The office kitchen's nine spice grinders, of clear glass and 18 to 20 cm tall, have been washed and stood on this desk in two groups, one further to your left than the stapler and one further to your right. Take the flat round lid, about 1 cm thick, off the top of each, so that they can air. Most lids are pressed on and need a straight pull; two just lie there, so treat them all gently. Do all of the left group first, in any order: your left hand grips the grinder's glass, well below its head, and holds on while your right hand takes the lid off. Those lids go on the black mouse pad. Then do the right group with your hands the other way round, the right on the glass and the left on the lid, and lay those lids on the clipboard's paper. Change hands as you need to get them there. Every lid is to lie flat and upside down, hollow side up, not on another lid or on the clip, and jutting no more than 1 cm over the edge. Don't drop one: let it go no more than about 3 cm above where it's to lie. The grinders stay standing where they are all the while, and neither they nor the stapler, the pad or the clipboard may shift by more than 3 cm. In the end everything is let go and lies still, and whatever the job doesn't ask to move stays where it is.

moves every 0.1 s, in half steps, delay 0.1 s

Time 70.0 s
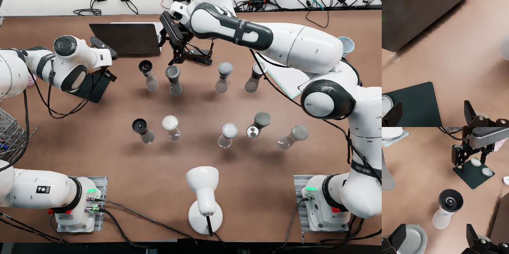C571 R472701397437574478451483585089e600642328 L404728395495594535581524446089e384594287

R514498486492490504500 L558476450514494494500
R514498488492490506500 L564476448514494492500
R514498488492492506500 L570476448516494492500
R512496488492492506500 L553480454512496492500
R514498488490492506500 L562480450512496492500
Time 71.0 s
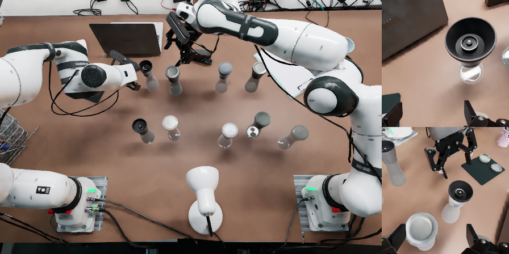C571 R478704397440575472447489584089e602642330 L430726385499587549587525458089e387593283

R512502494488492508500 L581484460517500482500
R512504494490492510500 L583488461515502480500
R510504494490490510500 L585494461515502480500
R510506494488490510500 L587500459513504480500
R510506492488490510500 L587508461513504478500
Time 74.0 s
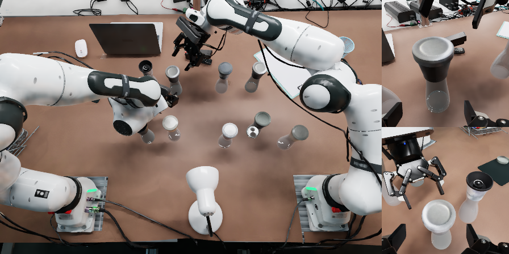C571 R486710394441568455440500580089e604650334 L475731376531561573592500460089e397599296

L494498500
R504502498 L496496502
R504502498 L496496502
R504502498 L498496502
R504502498 L500496500
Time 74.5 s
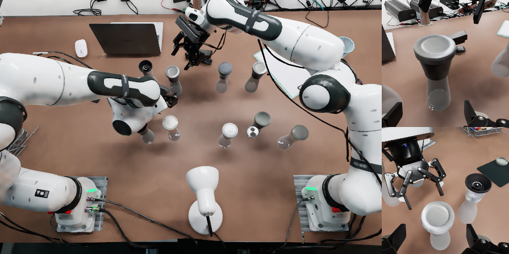C571 R486710394441568456440500580089e604650334 L474732376531562572592500461089e397599296

R504502498 L500496500
R504502498 L502496500
R504502498 L500496500
R504502498 L500496500
R504500498 L500496500
L500496500
L500496500
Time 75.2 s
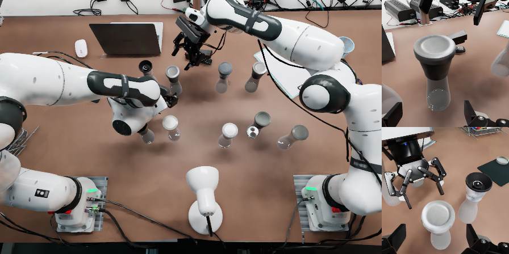C571 R486710394442568456439500580089e604650334 L474732375531562572592500460089e396599296

L498496500
L498496500
R498502498 L506510516
R494506496 L513522532
R486516490 L524542553
R478524485 L534562571
R476520489 L532570563
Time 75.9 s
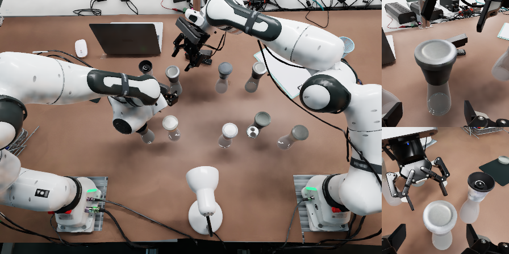C571 R486711393442568455439501579089e604649334 L476731379532560574592500461089e397601299

R468524487 L532584565496500504500
R464528487 L532588565496500506500
R462532487 L528578559496502506500
R462534489 L526570551498502506500
R466530493 L519556539
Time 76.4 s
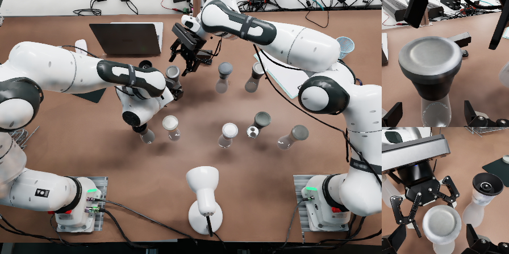C571 R483715389443569455438501579089e602650333 L480739388532561573592498461089e398607309

R470526497 L513546528
R476522503 L509536518
R478518505 L506530514
R480516507 L504528512
R480514507 L504528512
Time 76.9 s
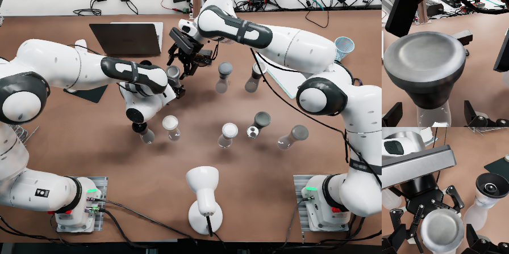C571 R480717387443569455438501579089e601650333 L481742390532561572592498461089e398611314

R480512507 L504528512500502506460
R482512507 L504528510500502504460
R482512509 L504524508500500502460
R484510508 L504516504500500502460
R488506506 L504506500500500500460
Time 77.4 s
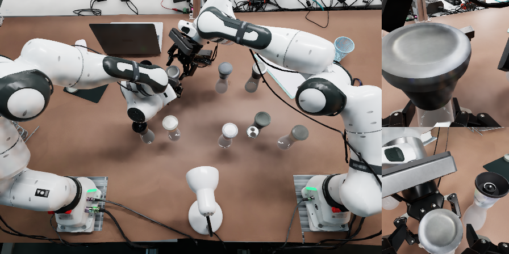C571 R479719387443569455439501579089e601651333 L481745392531561573592500461055e399613316

R490500506 L502502494498500500460
R494496506 L500502492498500500460
R496494504 L500502492498500500460
R498496502 L500502492
L500502492
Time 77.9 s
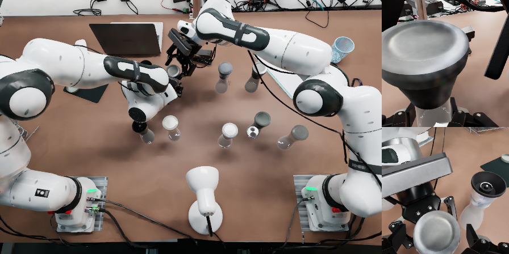C571 R478719389441568456440499580089e600653333 L482745393531561573592500461051e399614317

R502498496 L500502492
R502500494 L498502494
R504500494 L498502494
R504500496 L498502494
R504500496500498498460 L498502494
R504500498500500498460 L498502494
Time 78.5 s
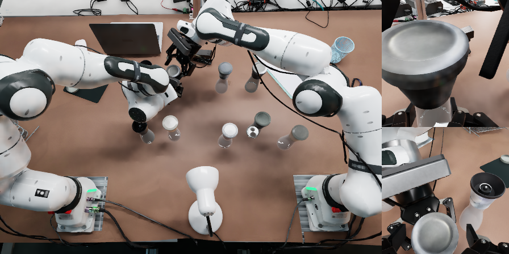C571 R477719388441568456440500580089e600653333 L482745393531561573592500460051e399614316

R504500500500500498460 L496502494
R504500500500500498460 L496502494
R504500500500500498460 L496502494
R504500500500500498460 L496502494
R504500500500500498460 L496502494
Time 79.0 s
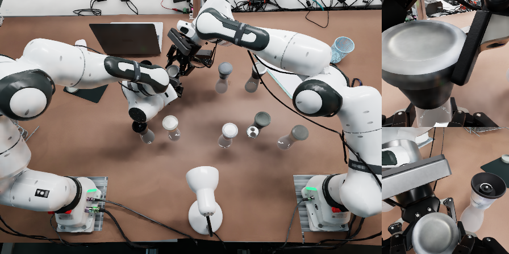C571 R478719388441568456440500580065e600653333 L482745392531561573592500460051e399614316

L496502494
L496502494
L496502494
L496502494
R504498500 L496504496
R502496502 L496508496
R502494502 L496508496
R502492502 L496508496
R502488502 L494508496
R500486502 L494508498
R500480504 L494508498
R500476504 L494508498
R500468504 L494508498
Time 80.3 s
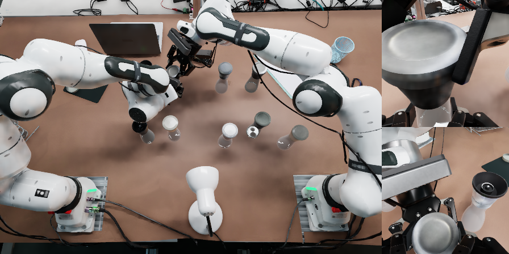C571 R478719387442568455440502580065e600653333 L483745392531561572592500460051e399614316

R498462504 L492508498
R498462504 L492508500
R498458506 L492508500
R498452506 L490508500
R498450506 L490508500
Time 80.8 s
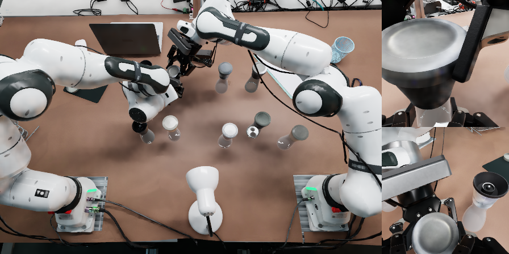C571 R478718387443568455440502580065e600653333 L483745392532561572592500460051e399614316

R498448506 L490508500
R498460504 L492508500
R498478500 L492508500
R498492498 L492508500
L492508500
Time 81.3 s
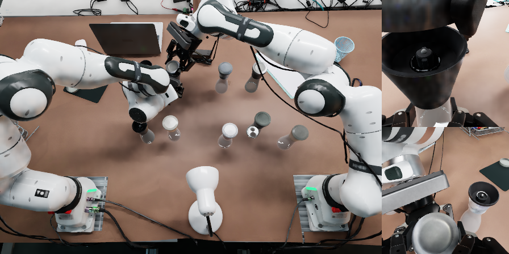C571 R478711388442568456440501580065e600651332 L483745392532561572592500460051e399614316

L492508500
L492508500
L492508500
L492508500
L492508500
L492508500
L492508500
L492508500
L492508500
L492508500
R500496500 L492508500498498500538
R500492500498502500490 L492508500498498500538
R500488500496502500490 L484494484498498500538
R502486500492502500490 L479474471500498500531
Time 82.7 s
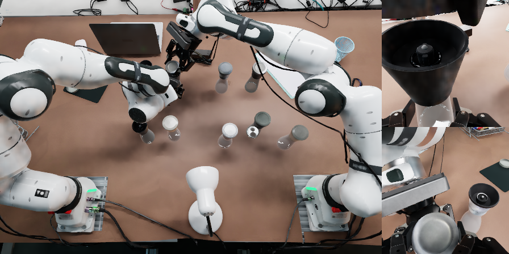C571 R478710388442568456440501580065e600650332 L482747391531563571592500460064e399614316

R502478496486506500490 L481438459504498498519
R504468494478508501490 L481406451508500496507
R506468494480506501490 L485394460510500496500
R508462492472510503490 L481376463516500498500
R510458490466514505490 L477368465518498501500
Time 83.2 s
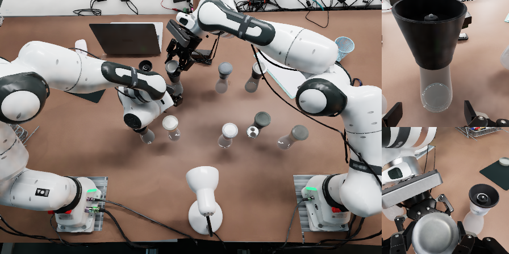C571 R478708387442566453444509582065e601650332 L478746381531566569592498460089e397609311

R510456486458516505490 L479364471520498501500
R515458480454518505490 L479362475522498503500
R517460478450518504490 L480362483524496503500
R517462476448520504490 L480366489524496505500
R517462476446518502490 L484370496526498507500
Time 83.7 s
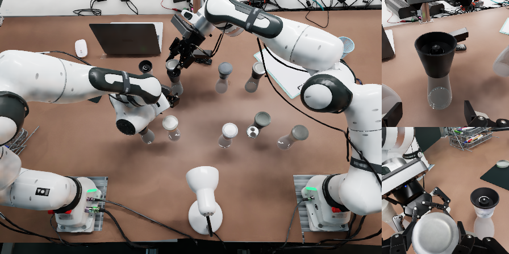C571 R479702385435555447454527584065e604649334 L475732376529562573593501463089e396600298

R515462478444518502490 L486374502528500509500
R511460482444518500490 L488378504530500509500
R508460486444518500490 L490382502530500507500
R504458492444516500490 L494386500532498507500
R502458496442514502490 L494386498532498507500
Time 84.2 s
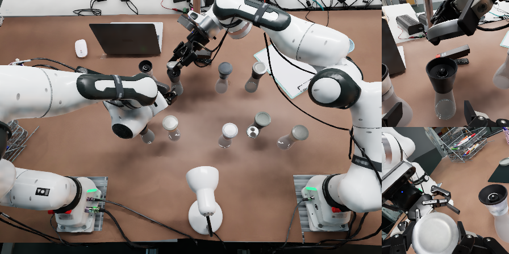C571 R481697382428536440466557575065e609649337 L473717375526556579594506465089e395594283

R498460502442514502490 L496388498534498505500
R494462508442514502490 L498388496536498505500
R490466514440514504490 L498388494538498503500
R488466516440512504490 L500388490538498503500
R485466520440512506490 L502388490538498501500
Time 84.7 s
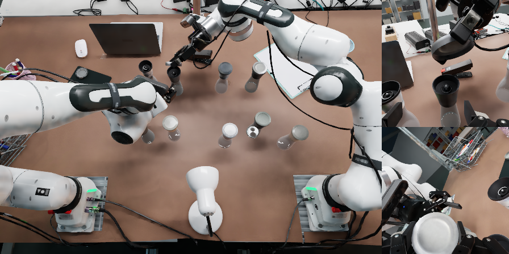C571 R480692380425521438475578557065e611651338 L472708375524547585594510468089e394592274

R483464526440512508490 L504388490536498499500
R481462529440512508490 L504388490536496499500
R483462533440512508490 L504388492536496499500
R483464533440510510490 L504388494536496499500
R485468536444510510490 L504394496534498499500
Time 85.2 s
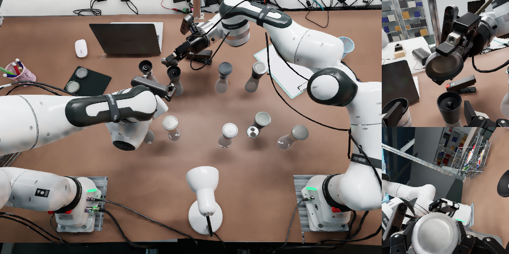C571 R476687381421502439481594528065e611656339 L473697375522535591595514472089e394591265

R491474534456508511490 L504408496528498499500
R493478534462508511490 L504416498526498499500
R495478534464510509490 L506422502526498499500
R497478536466510509490 L506426502524498501500
R497484534472510507490 L508432500522500501500
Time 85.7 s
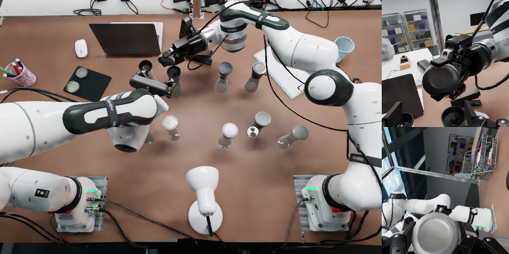C571 R473684382419488443481598505065e610660340 L473690376520526594596516475089e394591262

R499488530476510507490 L510436502520500501500
R499490528478510507490 L512438506520500501500
R501492526478510507490 L514440508520502501500
R503492526480510507490 L518444509520502501500
R503494526484508508490 L520448507518502501500
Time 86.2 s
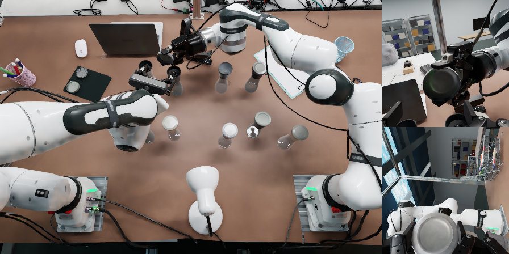C571 R472683383418482446482598495065e611661340 L472687378519522596596517477089e394591262

R505494524488508508490 L520452503516504500500
R505494526490508508490 L520458501514504502500
R503494526490508508490 L520458501512504502500
R503494526492508508490 L520460501512504502500
R505496522494506506490 L520460501512504502500
